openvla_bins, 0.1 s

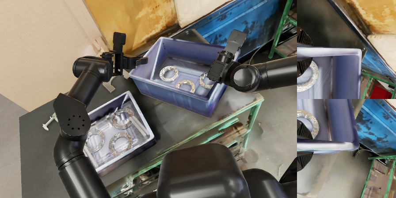R 325 -120 838, 43 -9 90, 83 44 -35, 20. L -21 -194 996, 63 -23 74, 77 29 -57, 18. Camera 875, -25 -52 -82

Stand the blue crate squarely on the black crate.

124 122 119 128 128 128 0 124 123 118 129 127 127 0
